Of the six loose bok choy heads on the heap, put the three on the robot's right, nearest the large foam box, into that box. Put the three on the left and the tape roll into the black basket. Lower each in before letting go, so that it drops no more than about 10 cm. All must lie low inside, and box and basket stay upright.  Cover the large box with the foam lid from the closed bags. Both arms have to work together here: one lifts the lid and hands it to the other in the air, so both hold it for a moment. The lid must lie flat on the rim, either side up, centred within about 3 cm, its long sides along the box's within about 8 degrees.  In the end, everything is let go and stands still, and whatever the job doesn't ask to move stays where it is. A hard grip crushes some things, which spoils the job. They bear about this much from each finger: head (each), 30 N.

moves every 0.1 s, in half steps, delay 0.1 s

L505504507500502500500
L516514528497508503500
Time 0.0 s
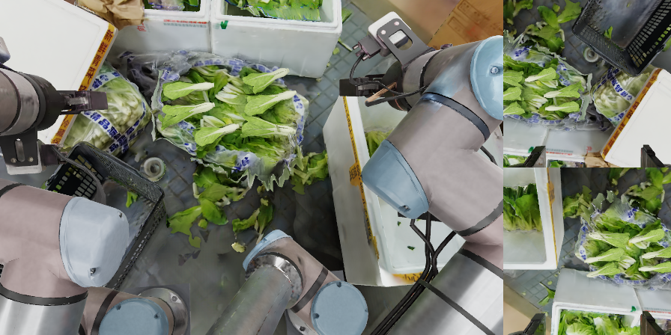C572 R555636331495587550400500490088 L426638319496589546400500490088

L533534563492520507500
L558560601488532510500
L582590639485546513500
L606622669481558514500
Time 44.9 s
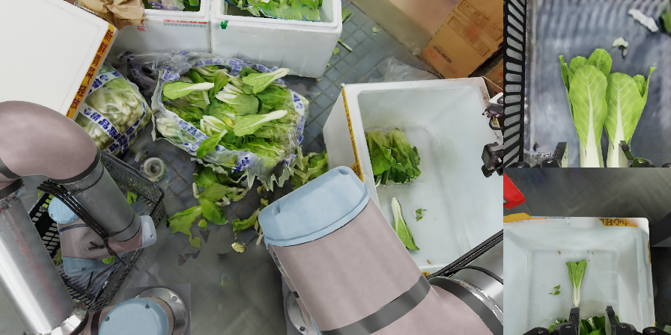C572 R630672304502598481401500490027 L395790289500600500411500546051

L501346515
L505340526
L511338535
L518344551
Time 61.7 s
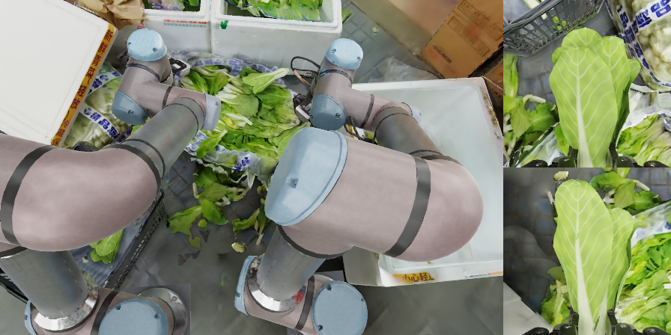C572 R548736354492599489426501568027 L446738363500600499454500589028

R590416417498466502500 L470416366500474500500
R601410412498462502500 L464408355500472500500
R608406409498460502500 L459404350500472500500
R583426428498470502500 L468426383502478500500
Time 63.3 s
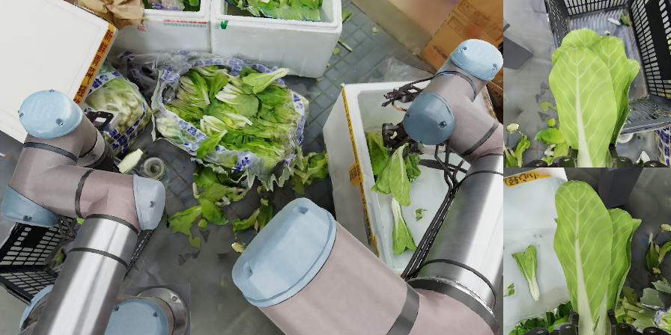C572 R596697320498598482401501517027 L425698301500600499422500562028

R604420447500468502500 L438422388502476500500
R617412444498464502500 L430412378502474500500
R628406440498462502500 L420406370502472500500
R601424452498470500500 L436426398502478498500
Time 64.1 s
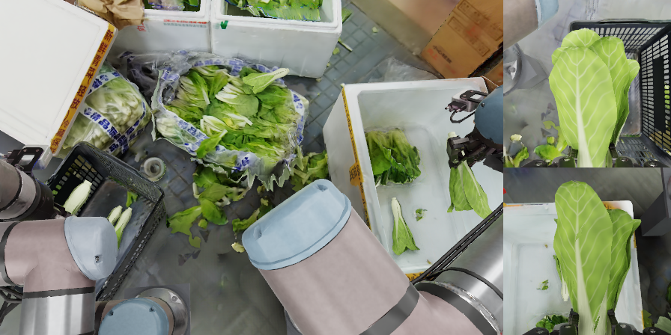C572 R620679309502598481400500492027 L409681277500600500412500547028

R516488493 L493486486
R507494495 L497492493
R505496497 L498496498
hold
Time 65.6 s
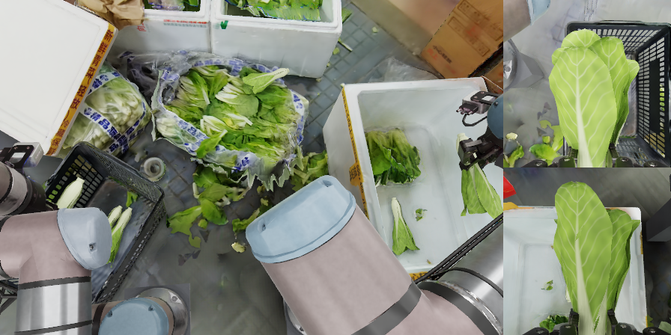C572 R622678308502598481401500490027 L407683282500600500411500546028

L463618615
L458640618
L454662617
L449682610
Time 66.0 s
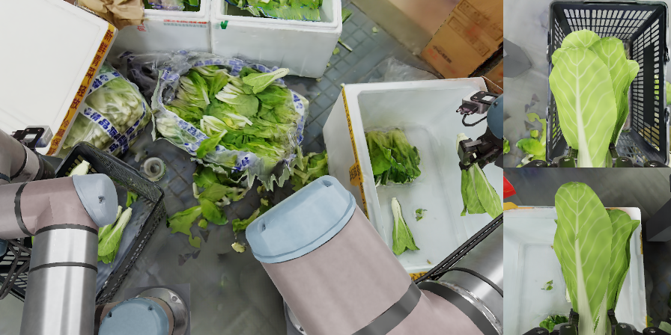C572 R622678308502598481401500490027 L402697297500600500411500546028

L448700597
L448714581
L450724561
L452732541
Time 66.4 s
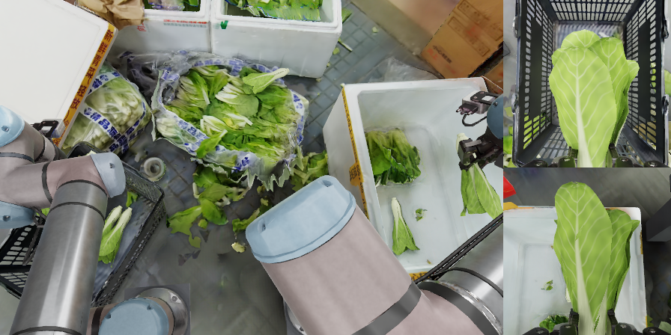C572 R622678308502598481401500490027 L396721309500600500411500546028

L457734519
L462732498
L466726476
L473716457
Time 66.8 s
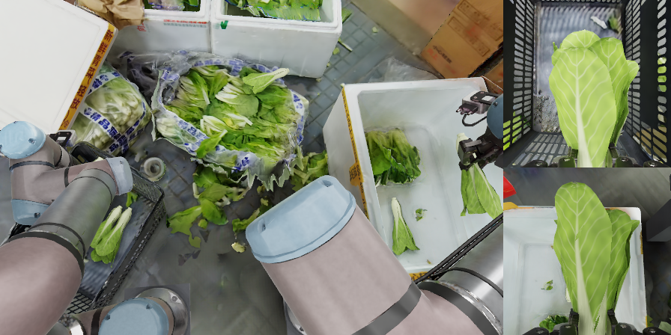C572 R622678308502598481401500490027 L391749312500600500411500546028

L480704442
L487686430
L492668423
L498648418
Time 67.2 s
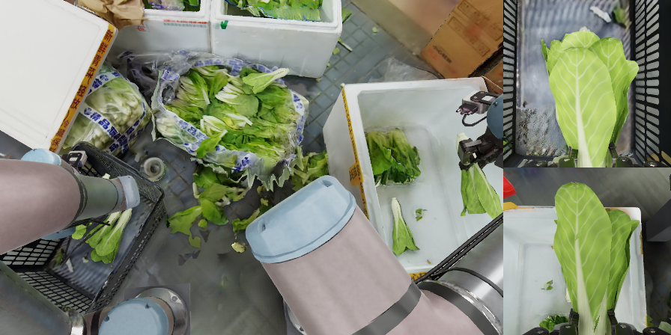C572 R622678308502598481401500490027 L388773305500600500411500546028

L500628418
L503608423
L505588431
L505568442
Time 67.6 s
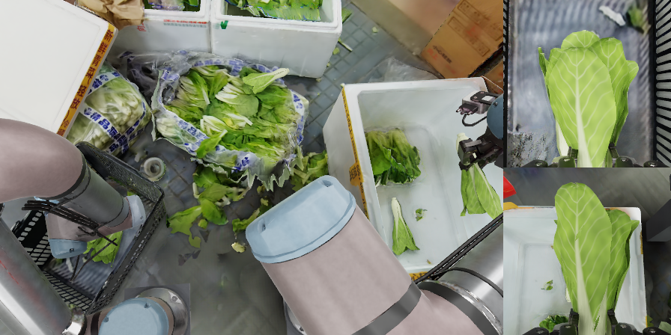C572 R622678308502598481401500490027 L388788297500600500411500546028

L505548456
L504530470
L502518480
L503510488
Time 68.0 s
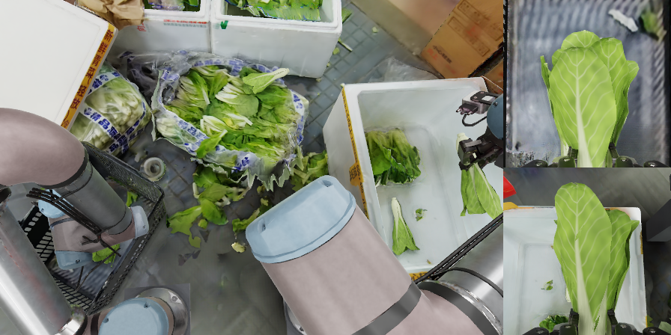C572 R622678308502598481401500490027 L388793292500600500411500546028

L502506492
L501504494
L501502494
L501502496
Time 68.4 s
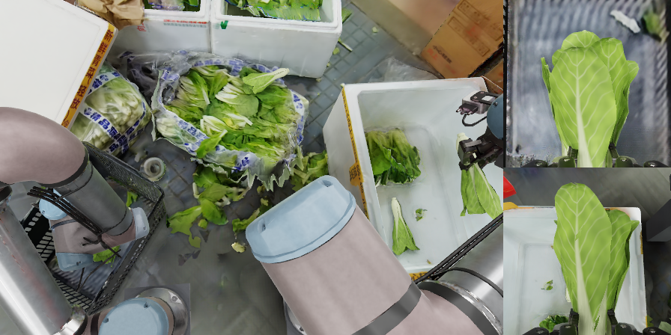C572 R622678308502598481401500490027 L389793291500600500411500546028

hold
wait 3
R505508503
R521526509
R544556516
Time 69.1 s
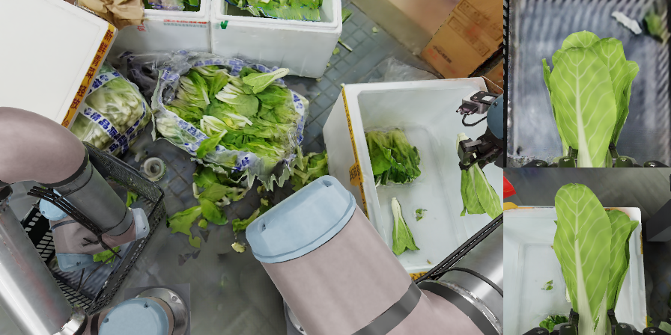C572 R623679309502598481401500490027 L389794291500600499411500546028

R568594525
R594634531
R612674533
R625712529
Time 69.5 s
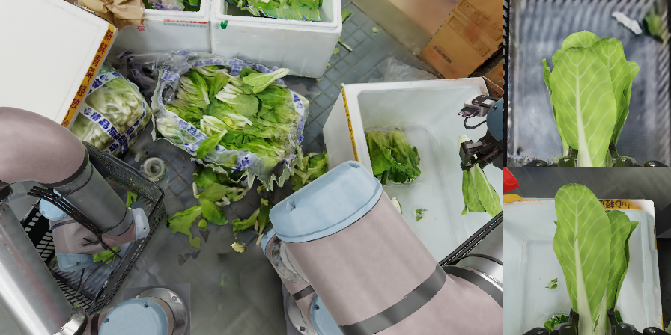C572 R631690312502598482401500490027 L389794291500600499411500546028

R598674519
R597698513
R591720504
R590756493
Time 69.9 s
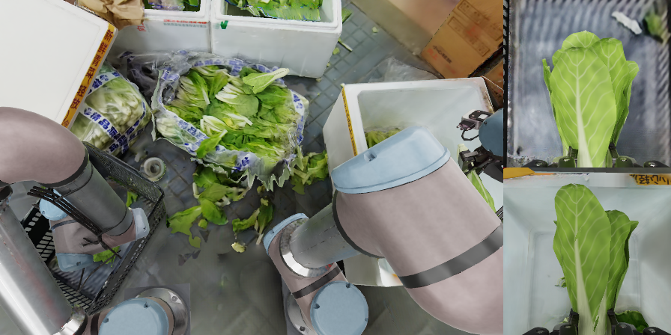C572 R644713315502598482401500490027 L389794291500600499411500546028

R568708490
R558724480
R546732469
R533750460
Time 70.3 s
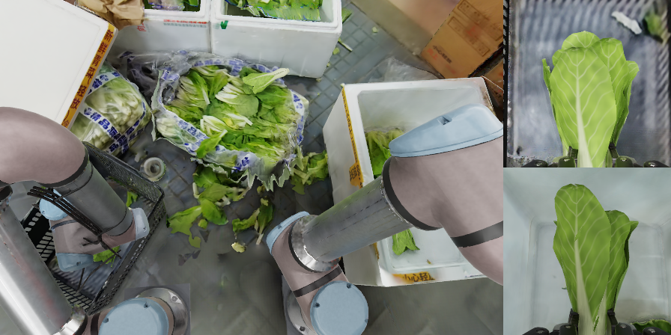C572 R653741313502598482401500490027 L389794291500600500411500546028

R522700464
R509698459
R496688454
R486686450
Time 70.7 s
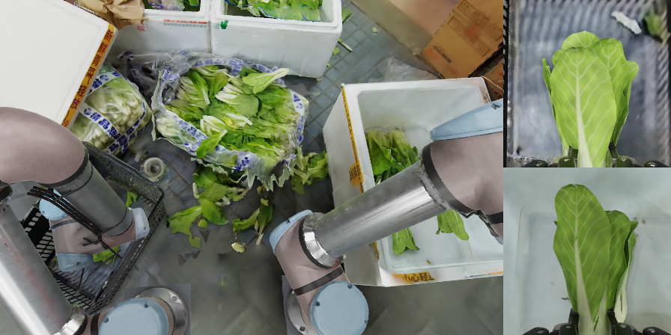C572 R656766309502598482401500490027 L389794291500600500411500546028

R481672449
R477646454
R479608465
R485570476
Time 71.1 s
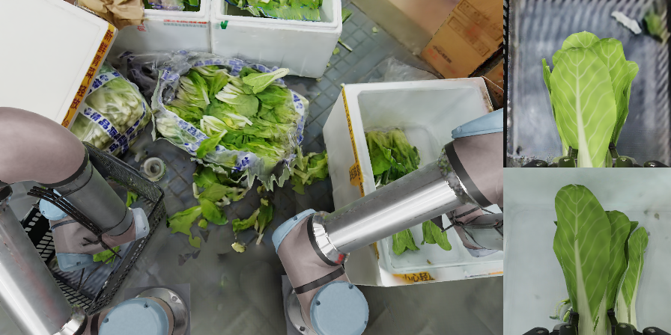C572 R654786303502598482401500490027 L389794291500600500411500546028

R489540485
R493520492
R497510495
R498506498
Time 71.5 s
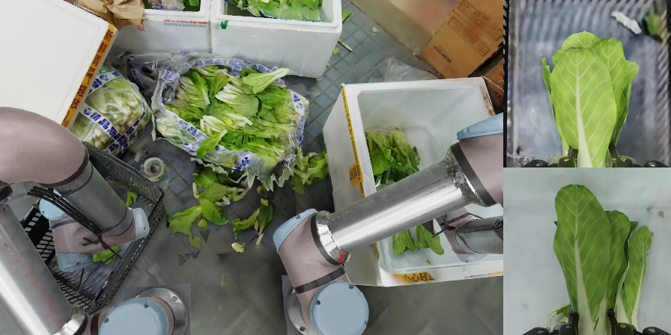C572 R653791302502598482401500490027 L389794291500600500411500546028

R498504498
hold
hold
hold
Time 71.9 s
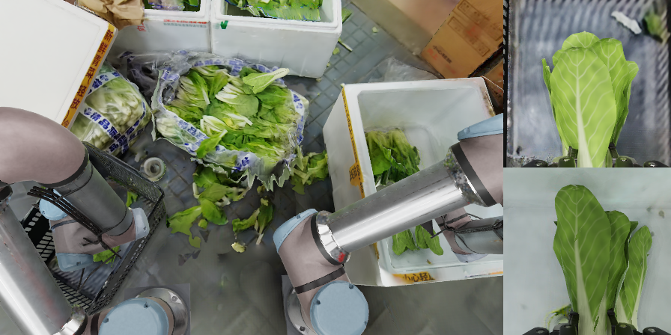C572 R653791301502598481401500490027 L389794291500600500411500546028

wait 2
R500494500500500500523 L500496500500500500529
R500488500500500500523 L500490500500500500529
R500468500500500500523 L500470500500500500529
R502448500500500500523 L500452498500500500529
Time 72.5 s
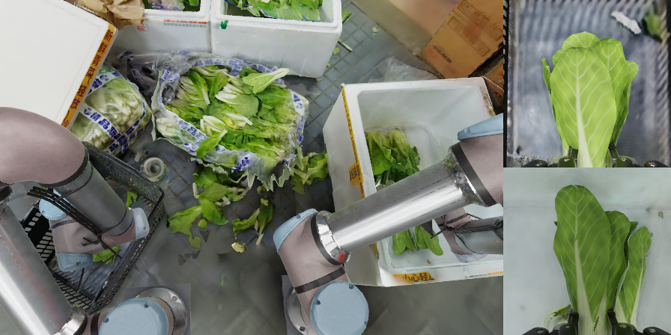C572 R652791301502598481401500490043 L389793291500600500411500546034

R492412507500500500507 L500426500500500500522
R484382515 L500406500500500500508
R465362527 L502392502
R450352540 L503384505
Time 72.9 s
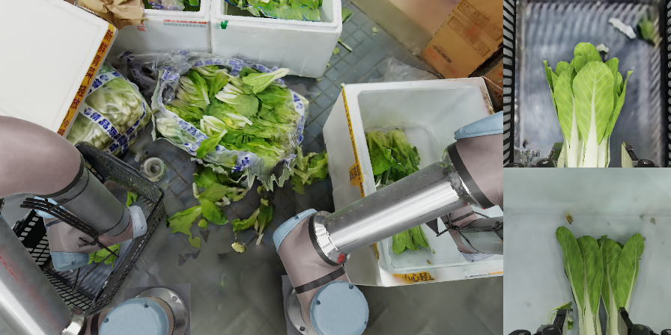C572 R652780302502598481401500490050 L389784291500600500411500546057

R433354555 L507380508
R420358564 L510380512
R412366575 L513380517
R404372581 L518382522
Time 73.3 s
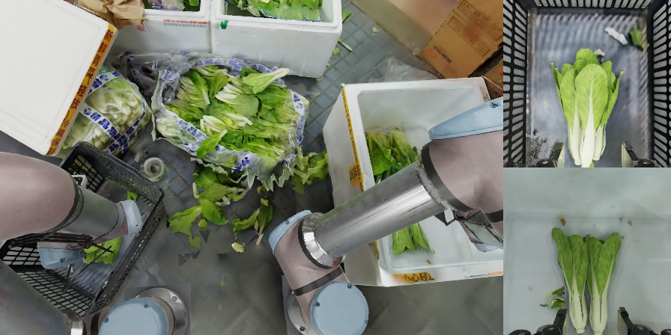C572 R644763309502598481401500490050 L389769293500600500411500546057

R401380589502508498500 L522384531
R396386594506514499500 L526386540
R396392600509524496500 L532392550500494500500
R393396604513530497500 L537398555498488502500
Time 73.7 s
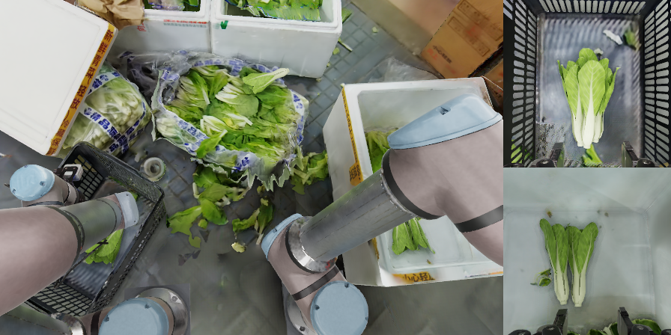C572 R632749319501598482400500493050 L392756296500600500411500546057

R390398609513534495500 L543400565496482501500
R416422584511528496500 L536424551496484501500
R416424586513528497500 L539424556495480503500
R412422591513530497500 L542422560495478503500
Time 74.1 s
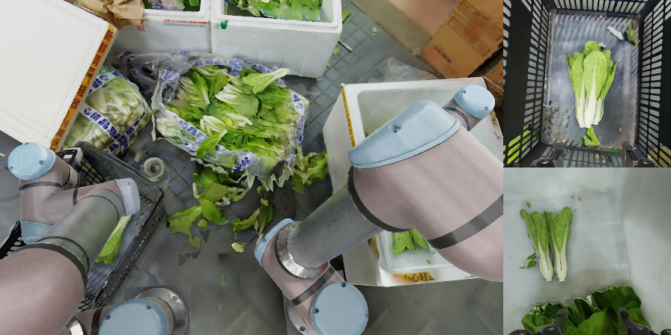C572 R620738331501599487400502506050 L396745303499600498408500540057

R404414602515532497500 L548416570495474503500
R396404612515536495500 L554408579493472505500
R419424589513528497500 L544426563495478503500
R416420592513530497500 L547424568495478503500
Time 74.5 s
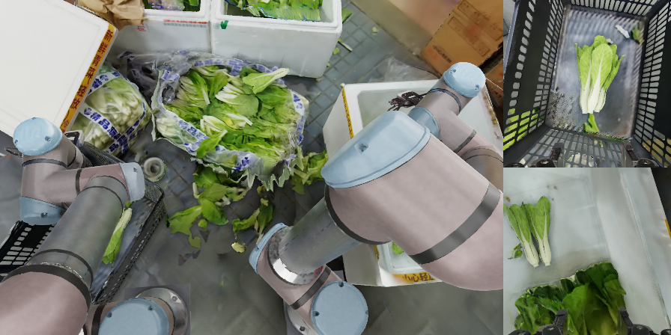C572 R609729343501600492402503519050 L402735312498600495405500530057

R413418598513530497500 L550420570495476503500
R402410610513534497500 L554412579495474503500
R394402620515536495500 L561404587493472505500
R416422594511528496500 L549424568495478503500
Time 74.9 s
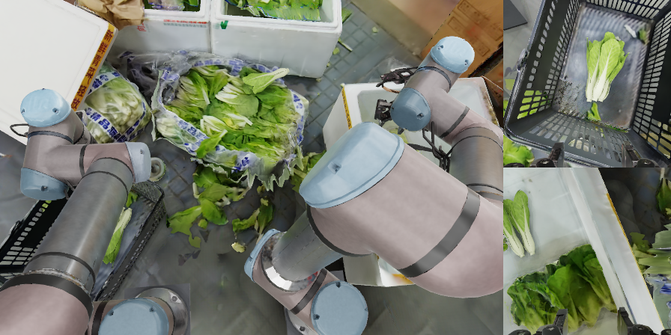C572 R599719354502600497405503532050 L408726320498600493402499521057

R415418598513528497500 L550420570495478503500
R412414602513530497500 L554418573495476503500
R403406614515534497500 L558410580493474503500
R423424592511526496500 L547428566493480503500
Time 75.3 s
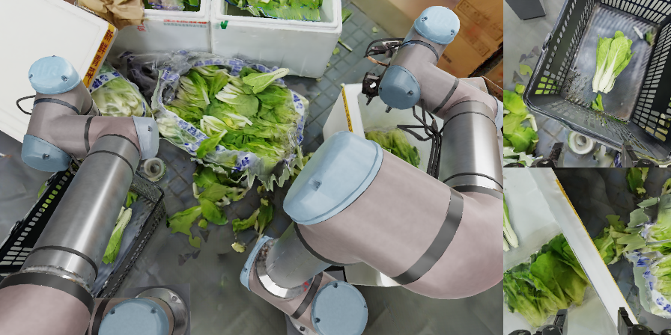C572 R589709366504600502410503544050 L414716329497600491401498511057

R417420599513528497500 L551424568493478503500
R414418602513530497500 L554420573493478503500
R431434583511524498500 L544436559495482503500
R450452561507518497500 L532454542498486502500
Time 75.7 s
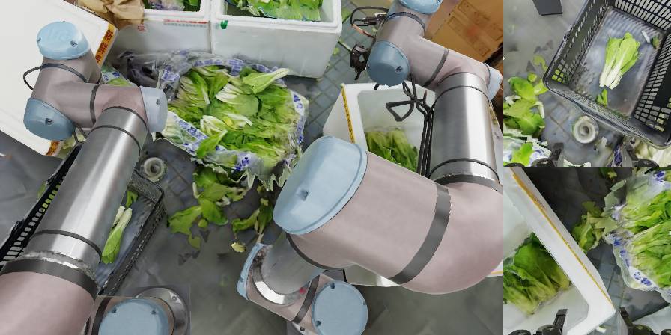C572 R579700378506600506416501554050 L420707337497599488400497502057

R470470534504510499500 L519474525498492502500
R484484517 L510486512
R492492508 L505494505
R495496505 L503498503
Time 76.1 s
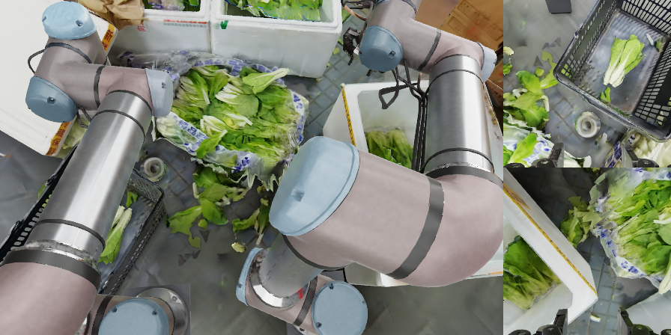C572 R575697382507599508418501558050 L422703340497599487400497498057

R498498502
hold
hold
hold
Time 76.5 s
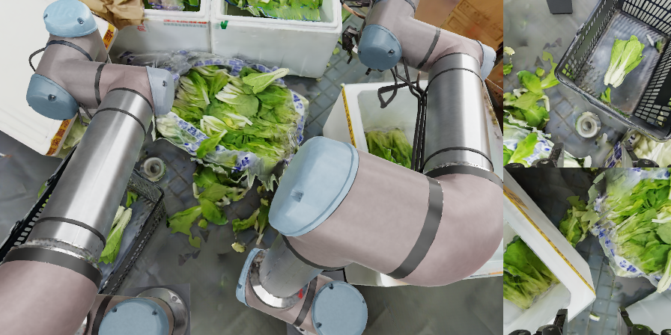C572 R575696383507599508418501558050 L423703341497599487400496498057

L500516508
L503560533500498500500
L508628565500494500500
L513706591498490502500
L517778600498486502500
L515736579498488502500
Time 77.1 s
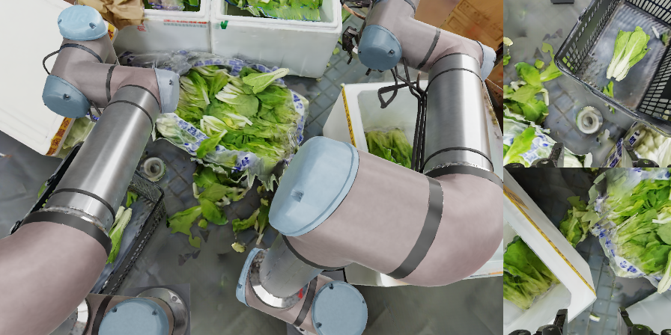C572 R575697382507599508418501558050 L424720349497599486400496496057

L515772565498488502500
L510702539498492502500
L511736527498490502500
L510750510498490502500
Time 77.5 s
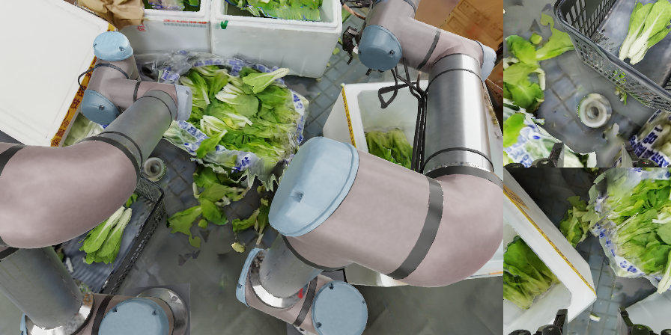C572 R575696382507599508418501558050 L426749357497599485401495491057

L507704504498492502500
L506696491498492502500
L505654487498494500500
L503608486
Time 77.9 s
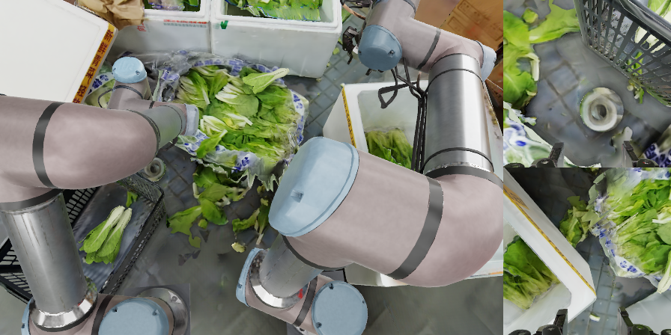C572 R575696382507599508418501558050 L427774358497599484401495488057

L502568490
L501538494
L499518496
L498510498
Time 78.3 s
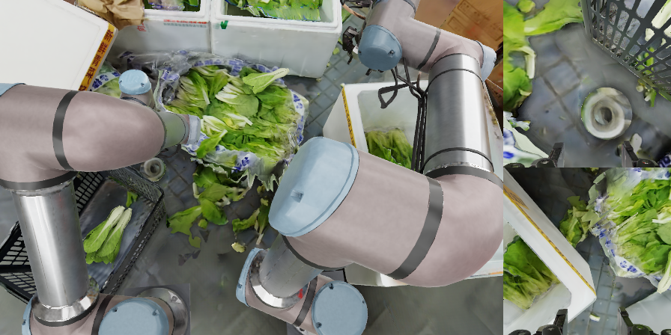C572 R575696382507599508418501558050 L427783357497599484401495487057

L498504498
hold
hold
hold
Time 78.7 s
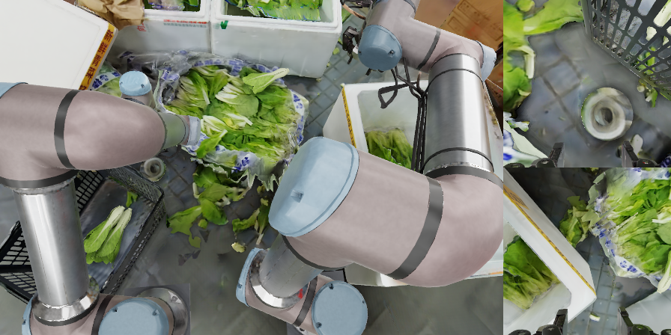C572 R575696383507599508418501558050 L427783356497599484401495486057

R495508511500502500500
R486528538500508498500
R469562577503516497500
R445602621508526493500
R414644657510534492500
R383684681514540491500
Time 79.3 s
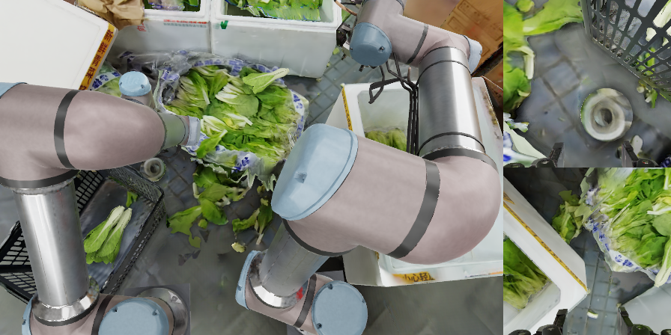C572 R571704393509599509423501564050 L427783356497599484401495486057

R400654646511534494500
R378678645515536495500
R359696637517538496500
R383660603513530497500
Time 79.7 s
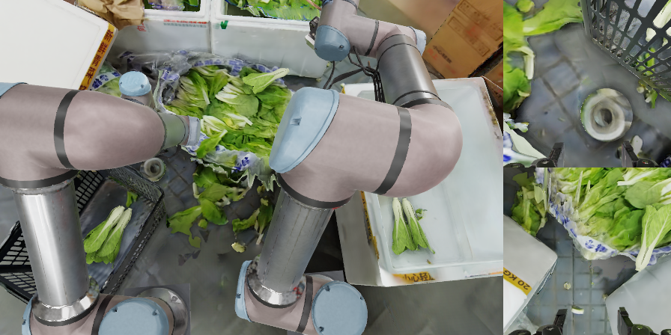C572 R557725412514598513434499575050 L427783356497599484401495486057

R368676598515532497500
R363676583515530497500
R368672571515530499500
R388644553513524499500
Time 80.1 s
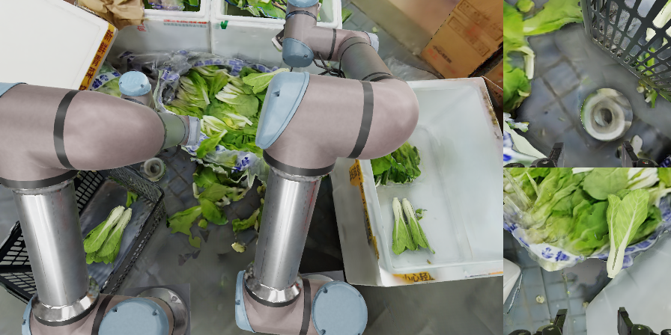C572 R541746424517597517444495583050 L427783356497599484401495486057

R421600534510516500500
R453562518506510499500
R476534509504506501500
R489518504
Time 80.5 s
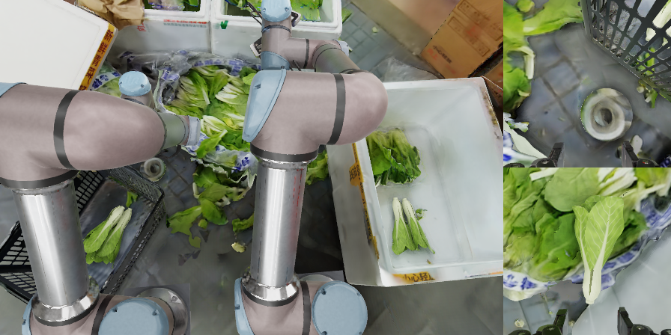C572 R532757428518596520450492586050 L427783356497599484401495486057

R496510501
R498506500
hold
hold
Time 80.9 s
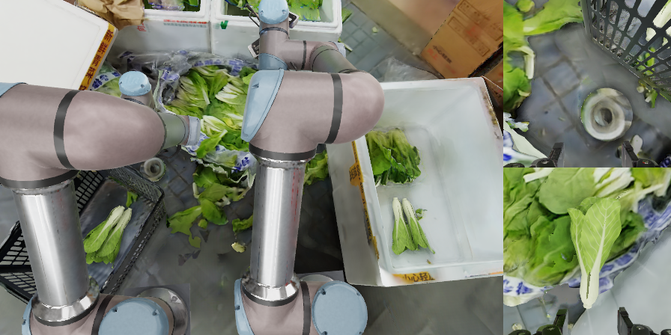C572 R531758428518596520451491586050 L427783356497599484401495486057

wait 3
L500502498
R500502500 L500504498
R498504500 L500506498
R498504500 L501508496
R498506500 L501510494
R496506499 L499510494
R496506499 L499510494
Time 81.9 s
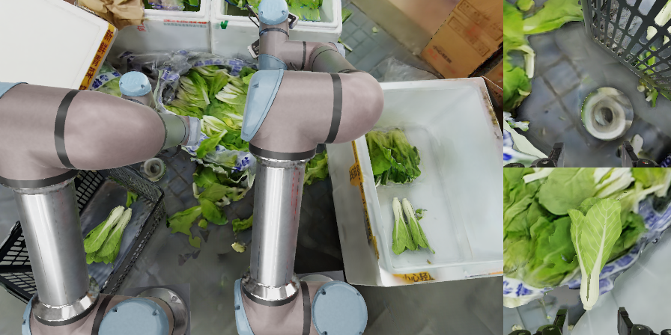C572 R531759428518596520451491586050 L427784356497599484401495487057

R496506499 L499510494
R496508499 L500510492
R496508499 L500510492
R496508499 L500510492
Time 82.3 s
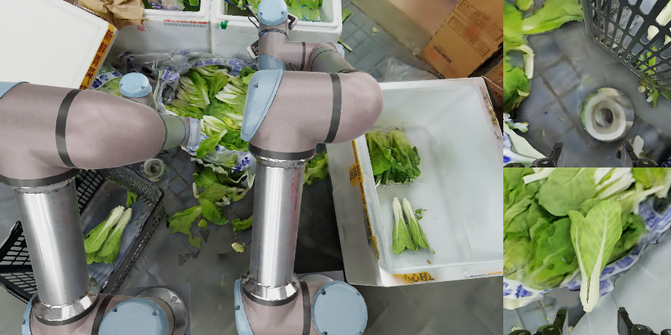C572 R531760428518596520450491586050 L427784356497599484401495487057

R496506499 L499510494
R496506499 L499510494
R496506501 L499510494
R496506501 L501510494
